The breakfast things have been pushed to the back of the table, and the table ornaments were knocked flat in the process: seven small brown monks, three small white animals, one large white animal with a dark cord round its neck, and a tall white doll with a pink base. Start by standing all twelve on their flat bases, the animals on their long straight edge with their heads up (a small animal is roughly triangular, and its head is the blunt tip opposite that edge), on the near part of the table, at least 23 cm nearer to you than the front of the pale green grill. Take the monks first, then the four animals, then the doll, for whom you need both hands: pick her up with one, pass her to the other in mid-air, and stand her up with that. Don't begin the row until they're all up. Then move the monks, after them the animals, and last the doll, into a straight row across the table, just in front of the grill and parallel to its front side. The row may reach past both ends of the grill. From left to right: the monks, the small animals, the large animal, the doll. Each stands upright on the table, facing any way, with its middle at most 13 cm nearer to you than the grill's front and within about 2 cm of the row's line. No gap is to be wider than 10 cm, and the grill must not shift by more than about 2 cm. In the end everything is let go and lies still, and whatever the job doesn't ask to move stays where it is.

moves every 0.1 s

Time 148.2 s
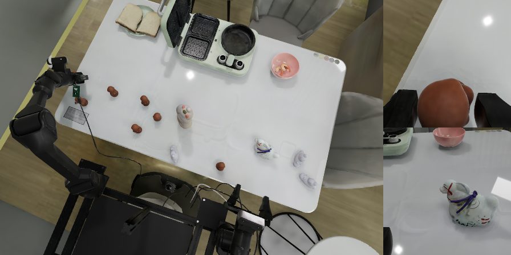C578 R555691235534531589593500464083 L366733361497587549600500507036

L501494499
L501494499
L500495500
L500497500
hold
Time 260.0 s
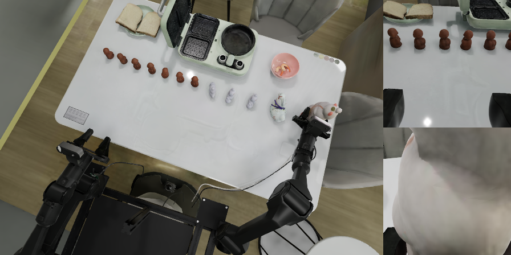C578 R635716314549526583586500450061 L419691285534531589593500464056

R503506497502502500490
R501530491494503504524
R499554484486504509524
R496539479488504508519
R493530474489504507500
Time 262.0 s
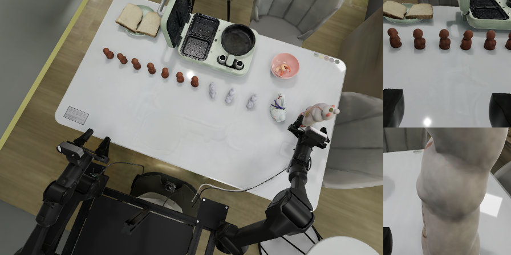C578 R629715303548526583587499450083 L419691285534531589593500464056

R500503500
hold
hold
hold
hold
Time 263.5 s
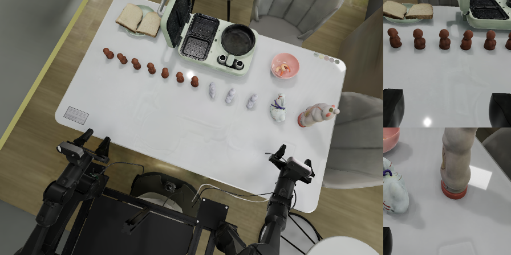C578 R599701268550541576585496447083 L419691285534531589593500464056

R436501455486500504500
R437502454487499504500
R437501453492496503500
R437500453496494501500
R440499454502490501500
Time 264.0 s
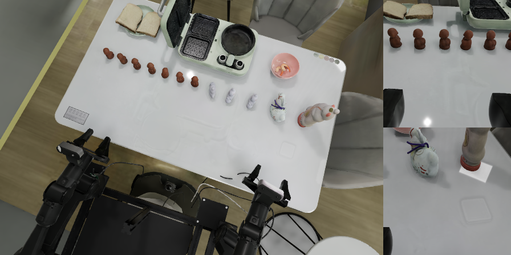C578 R574693250549543576586491450083 L419691285534531589593500464056

R444499456507488502500
R456504464508488503500
R466507472507488502500
R482512486500492501500
R492513496495496501500
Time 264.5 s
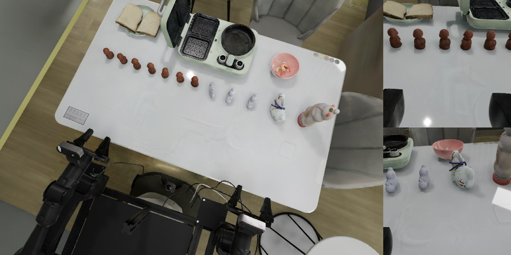C578 R555688234535524590593502463083 L419691285534531589593500464056

R498513502492498500500
R500512504492499500500
R501511505492499500500
R502511505492500500500
R502510504493500500500
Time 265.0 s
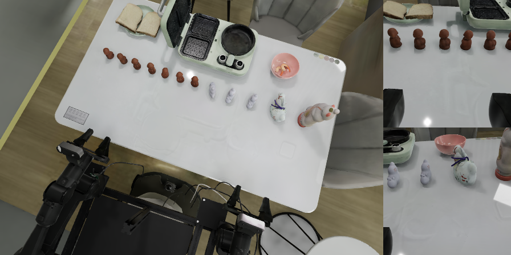C578 R555690234534526590593502464083 L419691285534531589593500464056

R501507503495500499500
R501504502497500499500
R500502501
hold
hold
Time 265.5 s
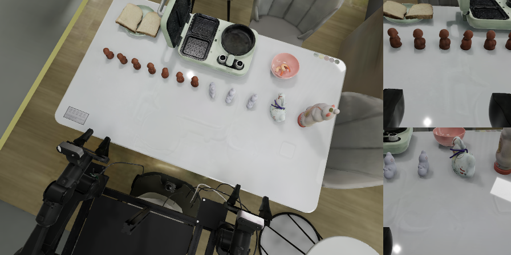C578 R555692235534531589593499464083 L419691285534531589593500464056

hold
hold
hold
hold
hold
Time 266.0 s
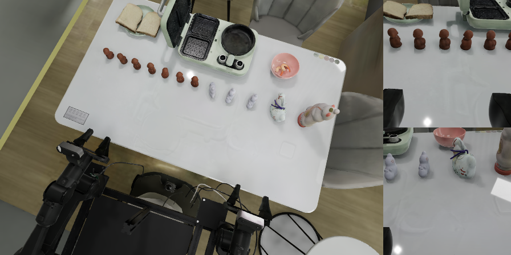C578 R555691235534530589593499464083 L419691285534531589593500464056

hold
hold
hold
hold
hold
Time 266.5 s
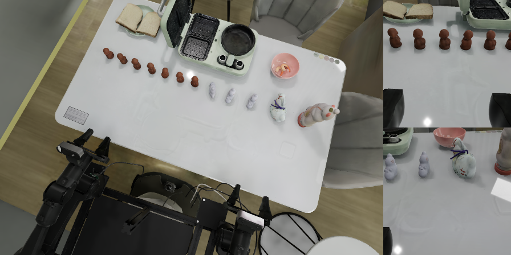C578 R555691235534530589593499464083 L419691285534531589593500464056

hold
hold
hold
hold
hold
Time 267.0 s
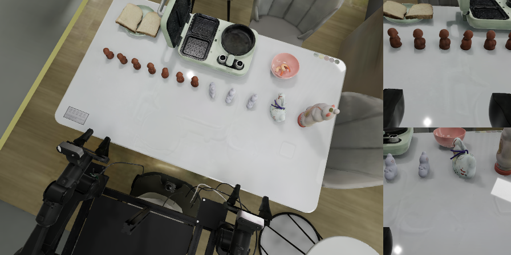C578 R555691235534530589593499464083 L419691285534531589593500464056

hold
hold
hold
hold
hold
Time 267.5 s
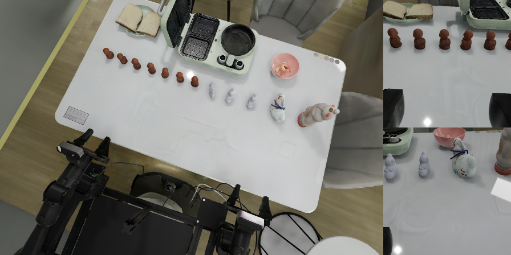C578 R555691235534530589593499464083 L419691285534531589593500464056

done
